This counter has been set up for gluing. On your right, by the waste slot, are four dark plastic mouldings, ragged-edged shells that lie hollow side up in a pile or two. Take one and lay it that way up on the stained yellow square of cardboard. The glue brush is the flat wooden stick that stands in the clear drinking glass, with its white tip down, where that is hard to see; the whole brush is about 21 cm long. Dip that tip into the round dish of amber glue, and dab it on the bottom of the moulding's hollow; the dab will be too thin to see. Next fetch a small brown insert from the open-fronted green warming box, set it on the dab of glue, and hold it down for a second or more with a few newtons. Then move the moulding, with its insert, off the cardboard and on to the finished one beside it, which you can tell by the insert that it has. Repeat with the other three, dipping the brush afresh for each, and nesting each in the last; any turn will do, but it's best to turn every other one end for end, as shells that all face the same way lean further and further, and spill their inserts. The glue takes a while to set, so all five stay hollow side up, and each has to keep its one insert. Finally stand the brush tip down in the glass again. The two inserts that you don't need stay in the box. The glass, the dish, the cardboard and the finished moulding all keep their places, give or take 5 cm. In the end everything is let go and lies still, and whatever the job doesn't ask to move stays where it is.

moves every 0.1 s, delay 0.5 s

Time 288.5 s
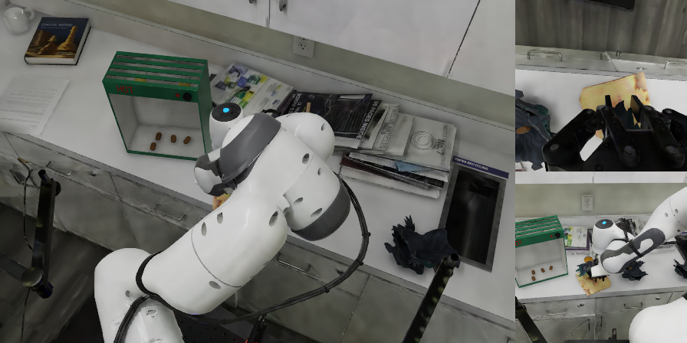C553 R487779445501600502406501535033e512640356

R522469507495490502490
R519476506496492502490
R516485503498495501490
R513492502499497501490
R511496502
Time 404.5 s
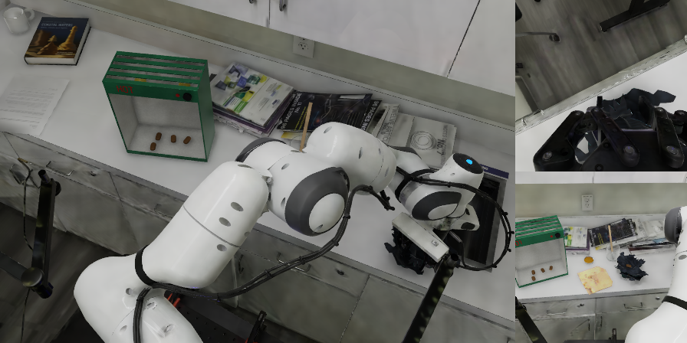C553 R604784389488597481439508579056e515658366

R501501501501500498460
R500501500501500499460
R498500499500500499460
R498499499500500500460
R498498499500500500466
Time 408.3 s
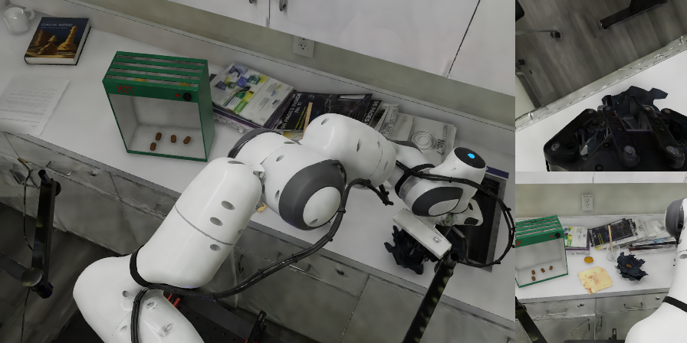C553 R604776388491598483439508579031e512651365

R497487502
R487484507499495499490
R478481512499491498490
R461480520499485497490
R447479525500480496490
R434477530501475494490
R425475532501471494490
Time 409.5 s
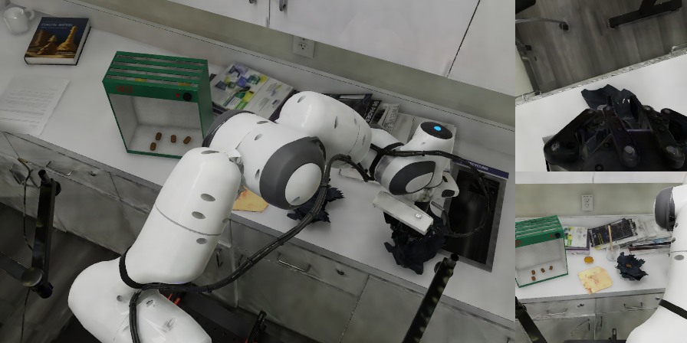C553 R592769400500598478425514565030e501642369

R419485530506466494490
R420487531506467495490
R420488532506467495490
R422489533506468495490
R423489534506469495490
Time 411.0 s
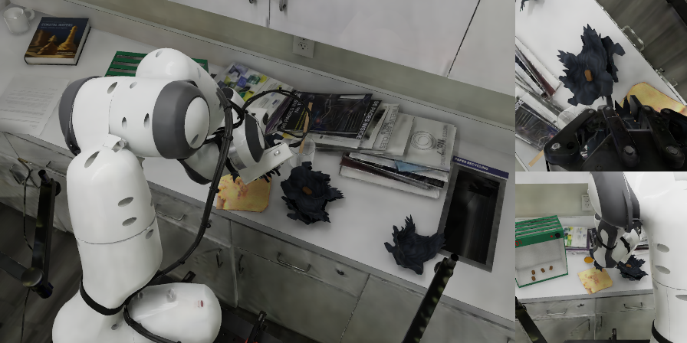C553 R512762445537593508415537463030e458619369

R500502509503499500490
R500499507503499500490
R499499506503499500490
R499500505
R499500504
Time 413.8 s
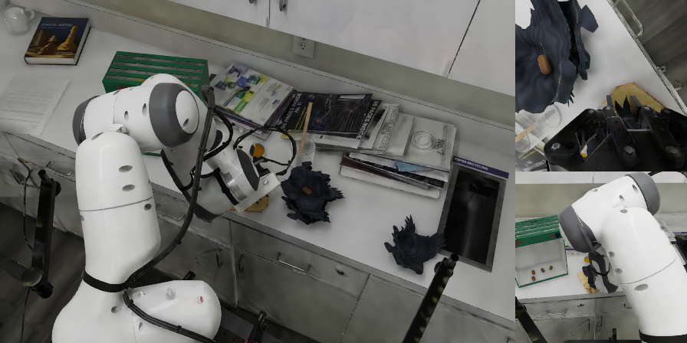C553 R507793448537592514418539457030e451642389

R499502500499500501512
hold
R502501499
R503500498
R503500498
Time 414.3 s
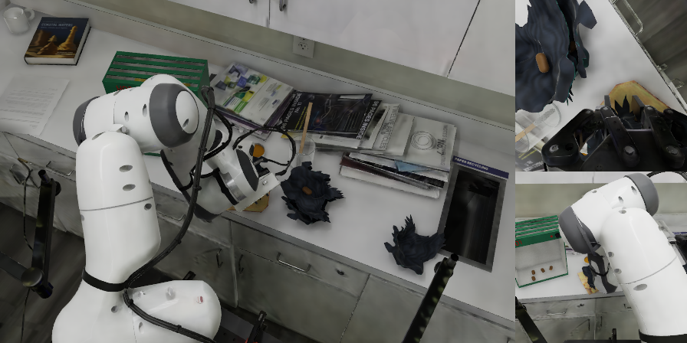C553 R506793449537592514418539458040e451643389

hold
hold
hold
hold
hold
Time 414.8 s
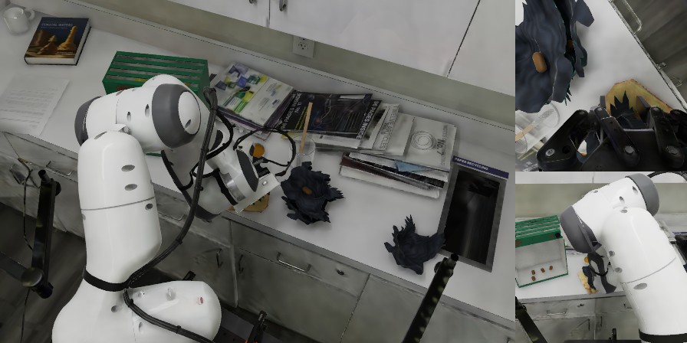C553 R506794449536592514417538459048e452643389

hold
hold
hold
hold
hold
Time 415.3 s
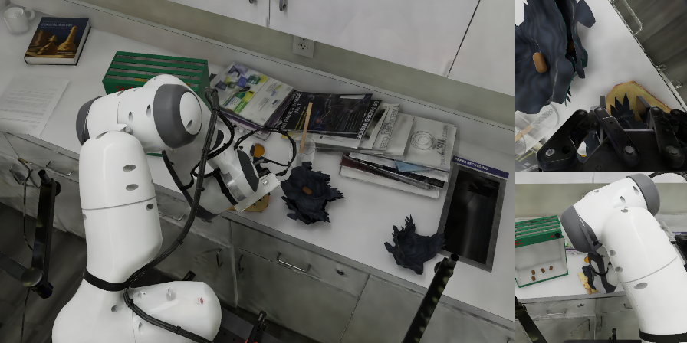C553 R506794449536592513418538458048e452643389

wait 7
R496491498
R493483497
R491471497
R490461497501501501500
R499457504502505504500
R508456511504508506500
R520455523506513510500
R530454534508515513500
R539452546509518515500
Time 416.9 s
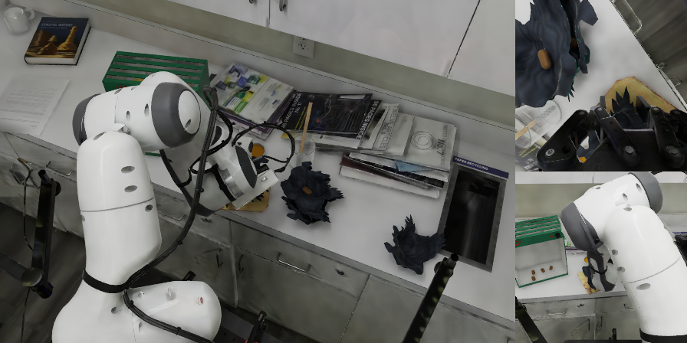C553 R505790450536592514417538458048e453640387

R545452554510519516500
R547460560513521516500
R547469565515522516500
R547483567516523516491
R548495570517524515491
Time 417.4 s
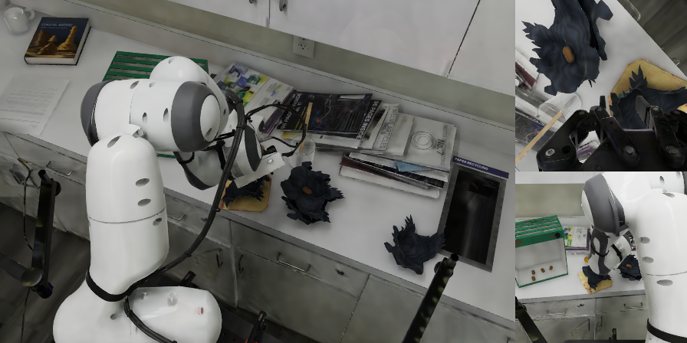C553 R509774457529595515409532473048e462629379

R545510567516523513489
R542521563515522512500
R532534553511516509500
R525543547507512506500
R518543536504508504500
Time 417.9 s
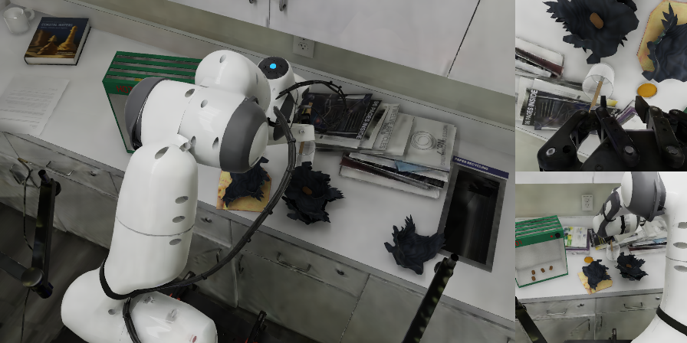C553 R527754478515595527401515504042e480629373

R513541527502506502500
R509532518502505502500
R507523512501504501500
R505517508501504501500
R505514505501504501500
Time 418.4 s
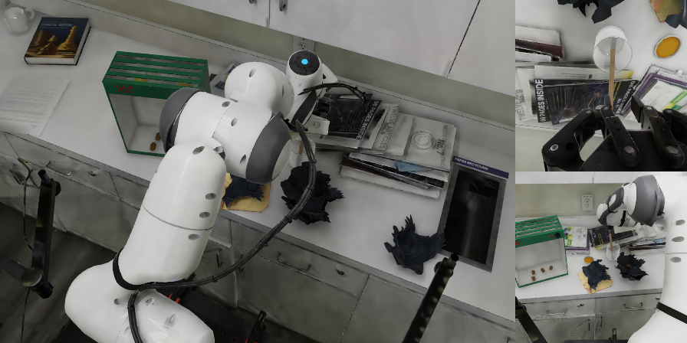C553 R539757495511592538403502523035e489641379

R504514503500504501500
R504515502500504501500
R503514502500503501500
R503511502
R503506502
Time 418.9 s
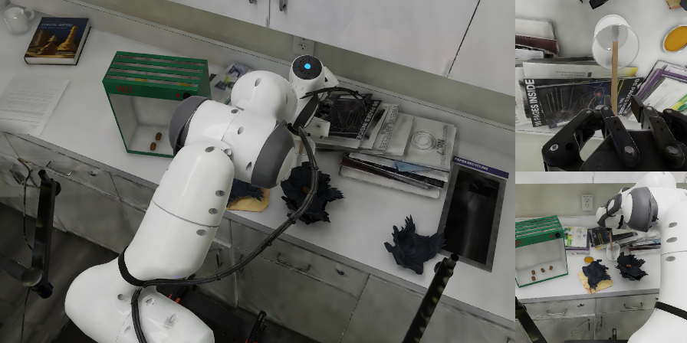C553 R541762500510591539403501524035e491650382

R503501501
R502498500
R502497499
R501497499
R500498498
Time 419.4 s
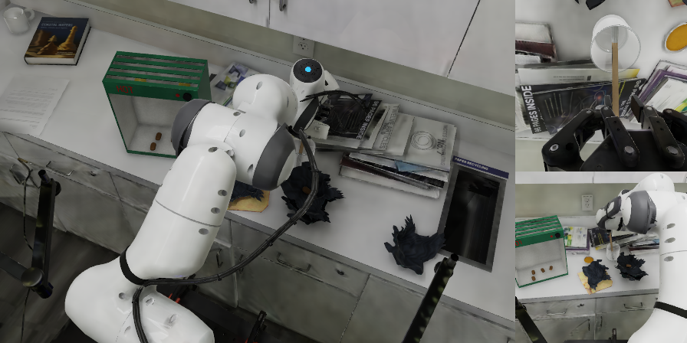C553 R541766500510592538404499527035e491652383

R500499498
R500499498
R500499498
R500499498
R499499498
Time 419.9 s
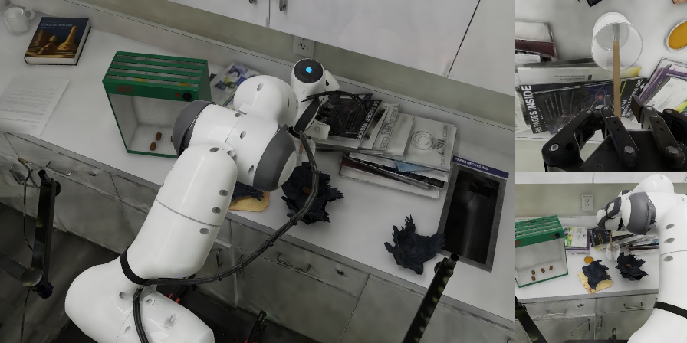C553 R542766501510592539404499527035e492653384

R500507502
R500514505500501500500
R501522508
R502528512
R504528515
R504526517
R504518516
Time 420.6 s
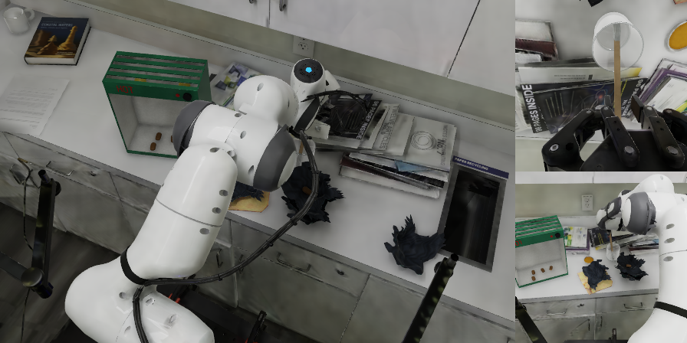C553 R542766501510592539404499527035e492654384

R503511513
R502506511
R502504509
R502504507
R501504506
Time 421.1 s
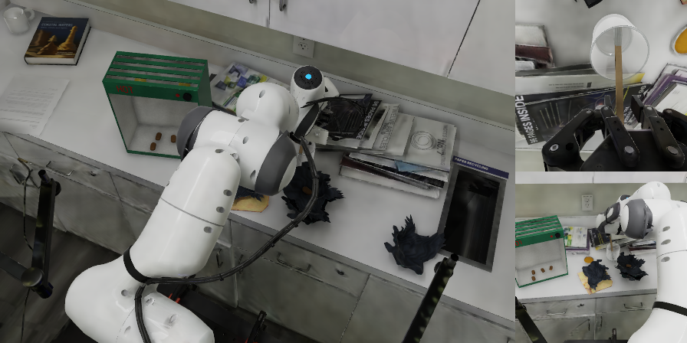C553 R542774502510592538404499528035e492659385

R500505504500500499465
R500504503500500499465
R500502501500500500467
R501500501500501500477
R501499499500501500486
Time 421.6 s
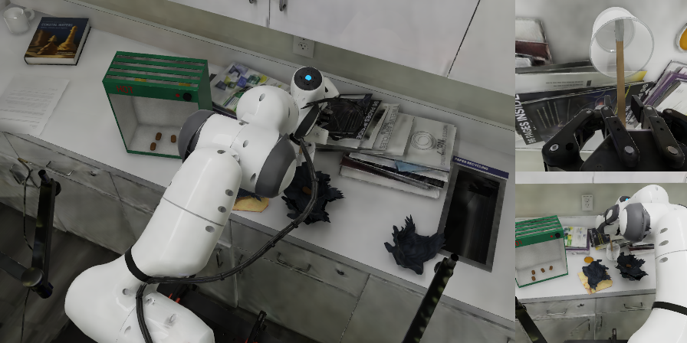C553 R543775504510591539404499528035e492662386

R500499499500500500487
R499500499499500500487
hold
hold
hold
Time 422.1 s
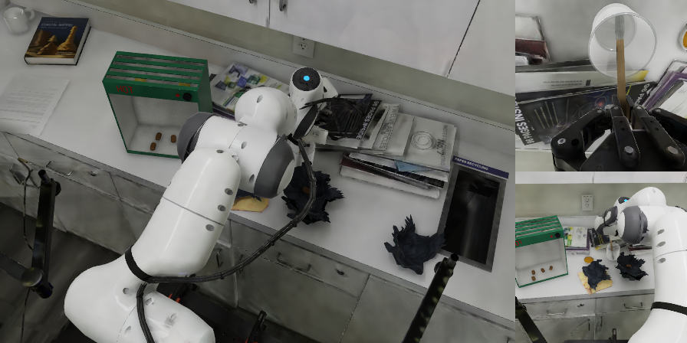C553 R543776505511591539404500528013e492664387

hold
R500490501
R501481503
R502467505501500500490
R502456505
R501442501503500500490
R500433497505500499490
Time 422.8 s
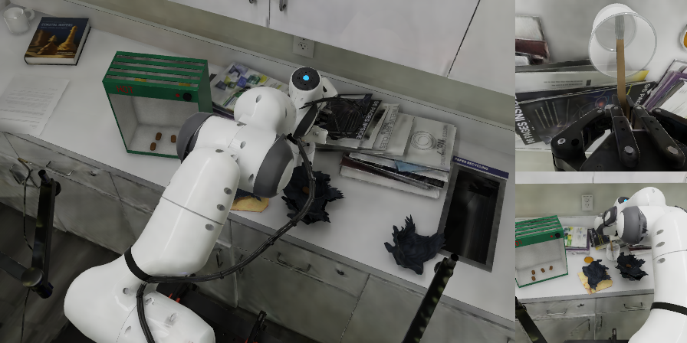C553 R543776505512591539404500528013e491664387

R496434492506500499490
R492439486507500500490
R482456480505500501490
R474472475504499501490
R458491473503499501490
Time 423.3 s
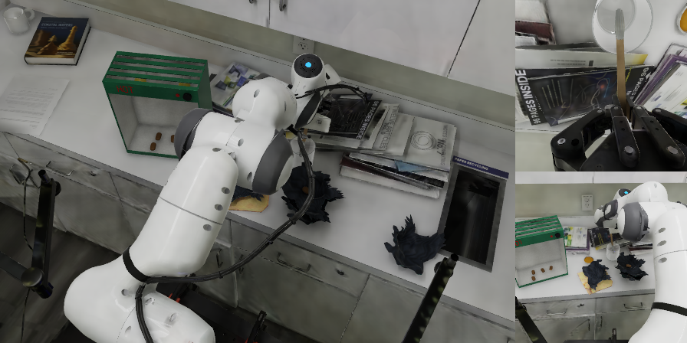C553 R545764510513590542404501528013e491659386

R446505472
R435515482
R429519492500499501490
R433520507
R440518518
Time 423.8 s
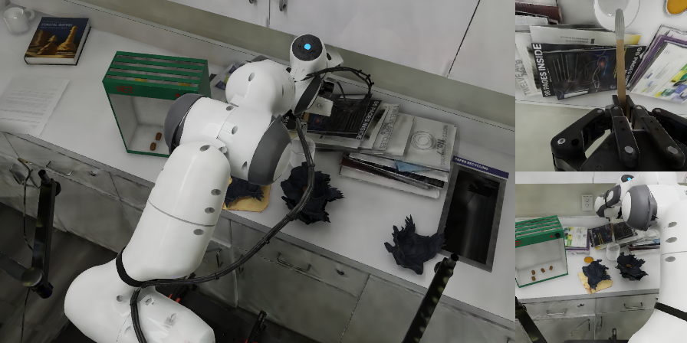C553 R543746509515587547404501528013e488647382

R455518530
R469521540
R485529538
R495538532
R502538521
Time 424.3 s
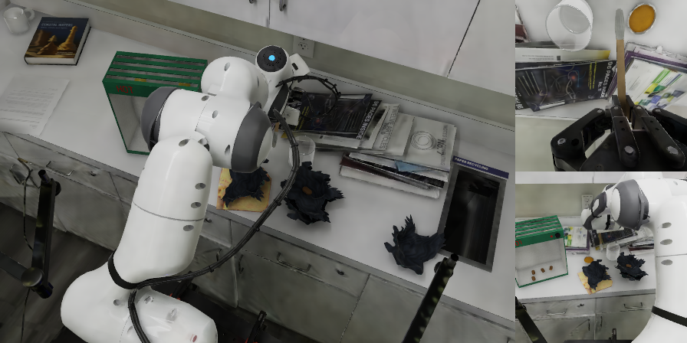C553 R520753508513588547404500527013e480643384

R504533513
R504520509
R503508508
R502501507
R501498505
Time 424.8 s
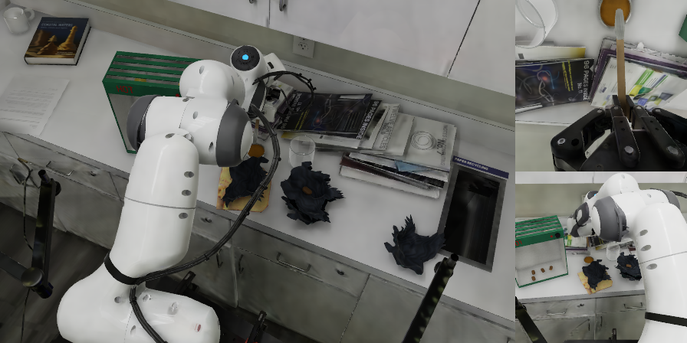C553 R508762518513587547404500527013e473652391

R501499503
R501500502
hold
hold
hold
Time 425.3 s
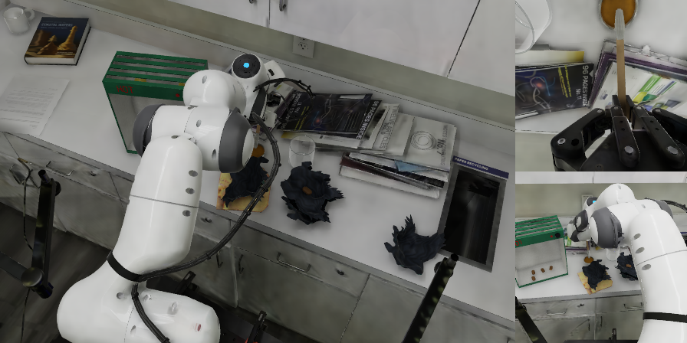C553 R509768520514587547404501527013e473659393

hold
hold
hold
hold
hold
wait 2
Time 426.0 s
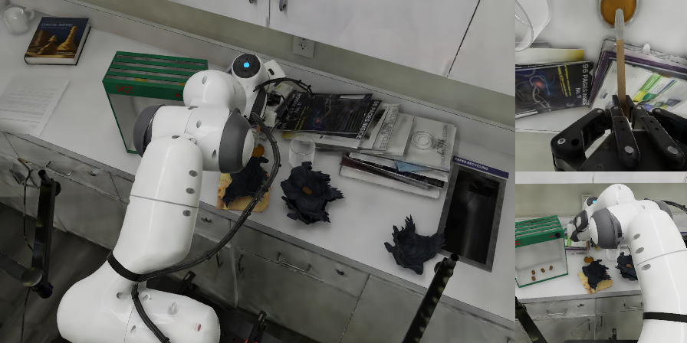C553 R509768521514587547404501527013e473660393

hold
R499506501
R499512502
R499516502
R500517503
R500516503
R500515503
R500513503
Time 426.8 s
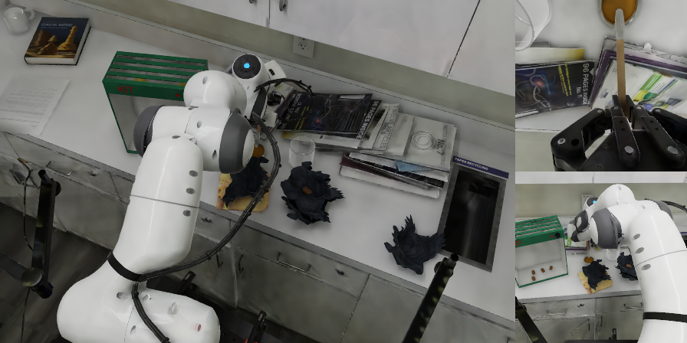C553 R509769521514587548404501527013e473660393

R499514502
R499513501
R498513499
R498512498
R498511497
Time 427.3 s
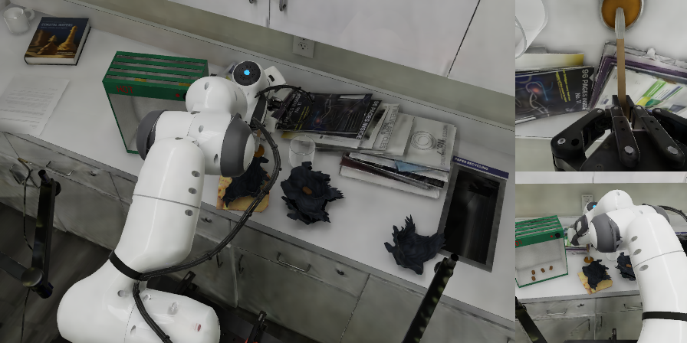C553 R509774521514587548404501527013e473664394

R498502496
R498492496
R497476495
R496460494
R490449484498495501490
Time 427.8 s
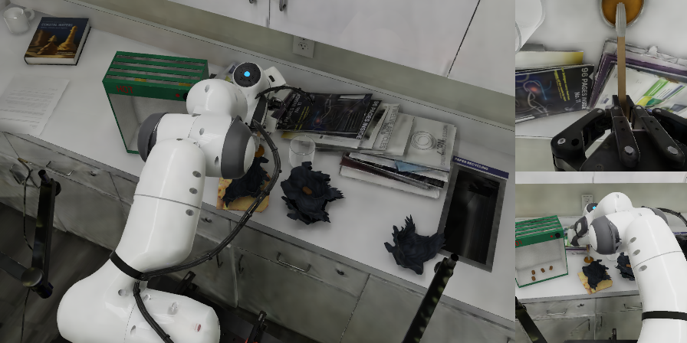C553 R510775523515586549404501527012e474666395

R483444471496489502490
R471448449494480501490
R463451431492472500490
R459460420492468499490
R456467415493466498490
R460482419493468497490
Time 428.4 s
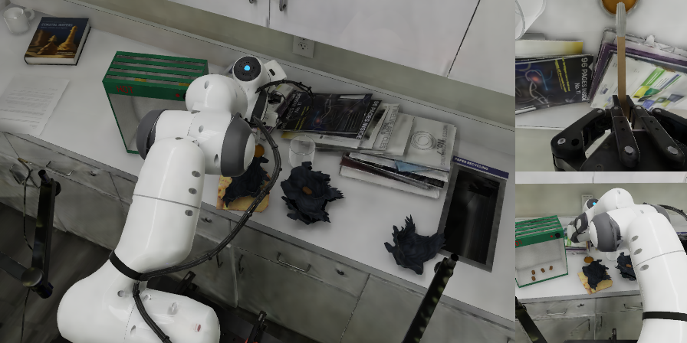C553 R509767524514585551404500526012e474662393

R465496426494471496490
R476513443495479496490
R484525458496487496490
R491533473498492497490
R495537484499495497490
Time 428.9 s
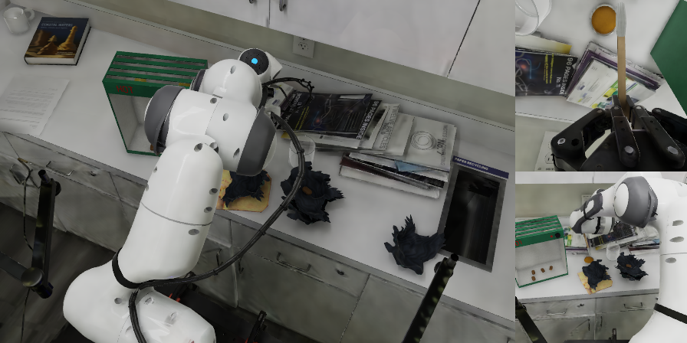C553 R498754509496587550400497497012e483642382

R498533491500496497490
R502527494500497497490
R503515497500497497490
R503505500501497496490
R503499501501497496490
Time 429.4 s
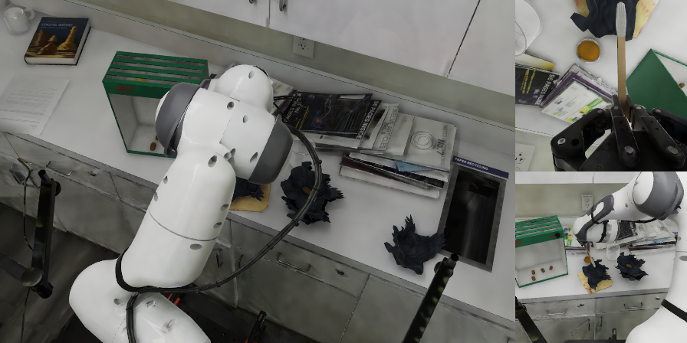C553 R490761494488589544402497478012e489637375

R503497501501497496490
R503497500500497497490
R503498500500497497490
R503498500500498497490
R502498499
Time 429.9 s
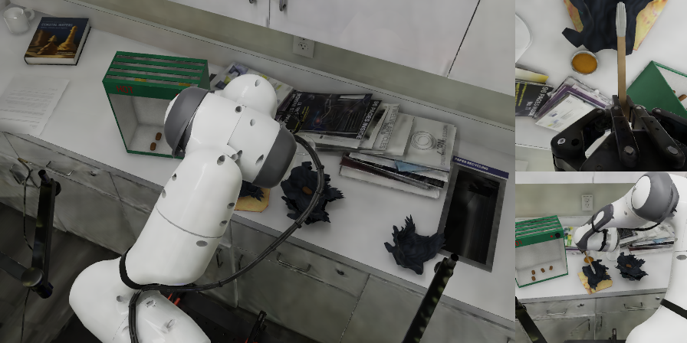C553 R489770492487589544403497478012e491642378

R501498499
R500497498
R501497498
R501497498
R500498497
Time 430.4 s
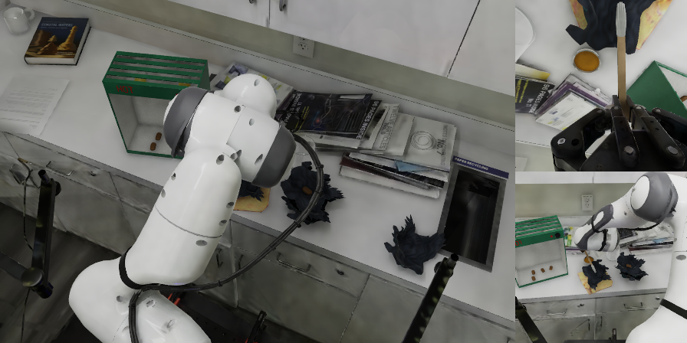C553 R489770493488589544403499476012e491642378

R499499497
R499500497
R499501496
R499501497
R499500497
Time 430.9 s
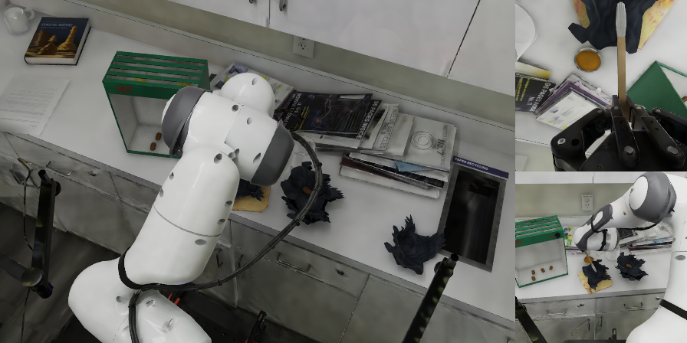C553 R490769493489589544403500475012e490641378

hold
hold
hold
hold
hold
hold
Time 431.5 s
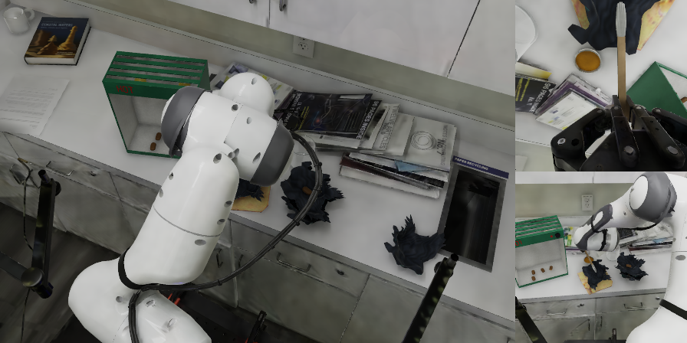C553 R489769492489589544403500475012e490641378

R500506504
R500511507
R500515509
R499519511
R499522512
R499523513
R500523513
R500522513
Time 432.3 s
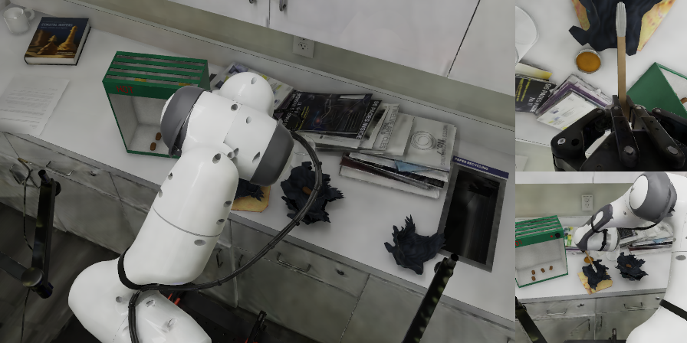C553 R490769492489589544403500475012e490641378

R501521513
R501520513
R501517513
R500516512
R500515511
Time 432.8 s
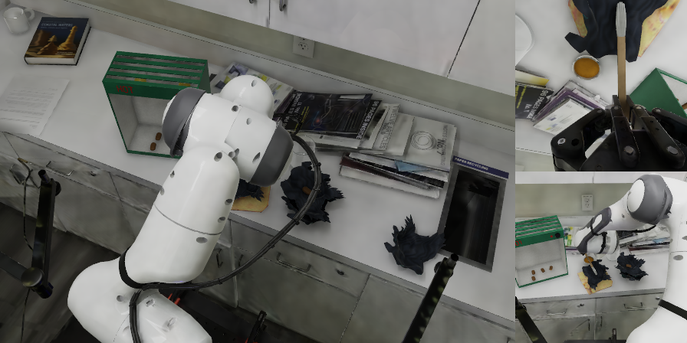C553 R489774491489590542403499475012e490644380

R500514510
R500505510
R500496510
R500481509
R500466508
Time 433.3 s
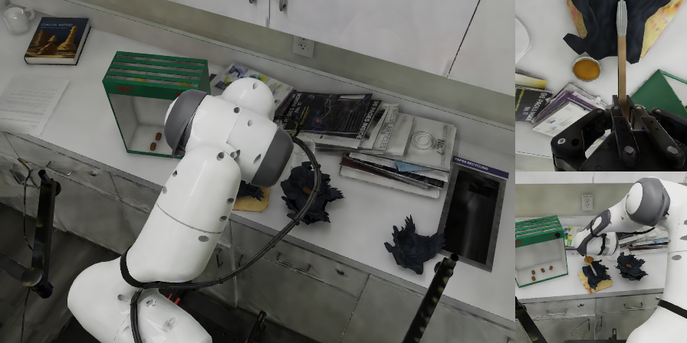C553 R490776492489590543403499476012e490646381

R501454506
R502448503
R511455500499503502490
R521464498499506502490
R537472500501510503490
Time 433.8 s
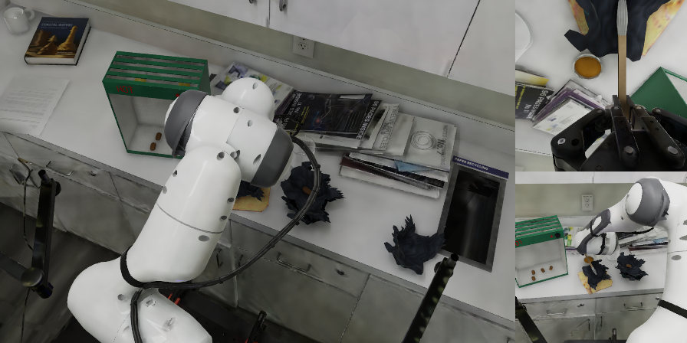C553 R490775494489589544403500475012e490645381

R548477504502513503490
R561477510503516504490
R570474517504518504490
R573473521505519504490
R573474523505519504490
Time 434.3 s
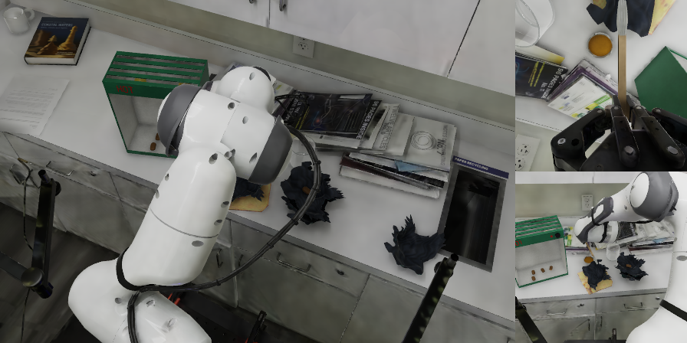C553 R496759498492588548403503478012e489639377

R564480523505517504490
R557485523505515504490
R543496521504512504490
R533505518503510504490
R519515514501506504490
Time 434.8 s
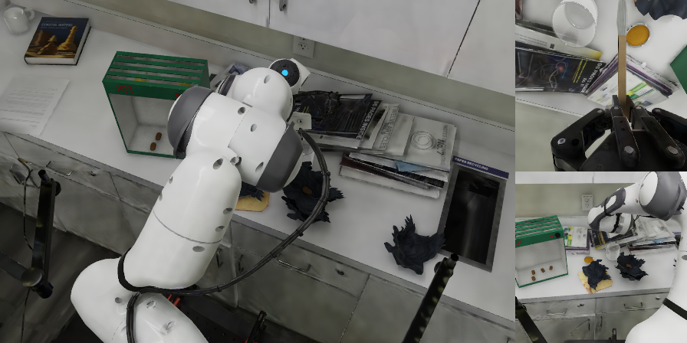C553 R521749501502584554400504498012e493638374

R509521511500504504490
R503518510500503504490
R500513508500502504490
R500507508500502503490
R500504507500502503490
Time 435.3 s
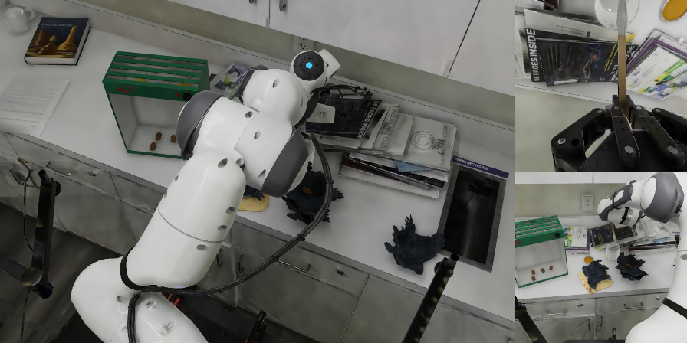C553 R541743506511581558401503514012e496641374

R500504506500502503490
R500505505500502503490
R500505504
R500504503
R500502501
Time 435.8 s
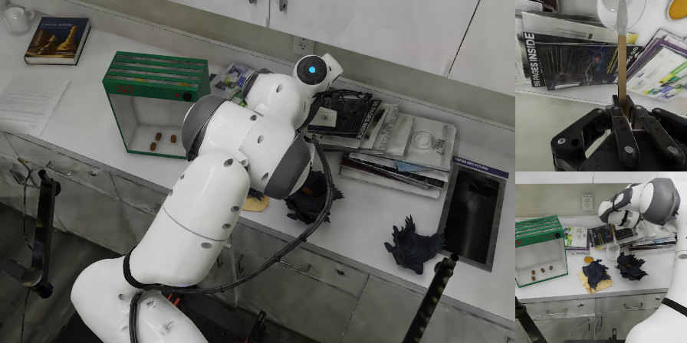C553 R542747507511581558401502515012e497645376

hold
hold
hold
hold
R500507499501499499490
